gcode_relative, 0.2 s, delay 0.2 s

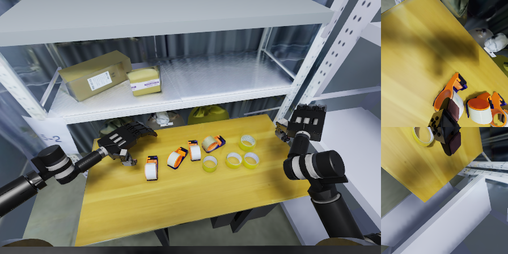R 626 -480 310, 78 17 -61, 17 -98 -6, 117, tips -38 84 167, 69 210 227, 66 238 202, 64 257 170. L 621 263 152, -8 -85 -52, -94 -10 32, 122, tips -35 -91 164, 70 -223 214, 65 -250 189, 62 -267 155. Base. Camera 113 -3 932, 66 -1 -75, 0 -100 1

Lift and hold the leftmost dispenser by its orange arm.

T2 G91 G1 X-0.5 Y-1.2 Z-1.3 A-0.5 B0.0 C-0.5 S122.0
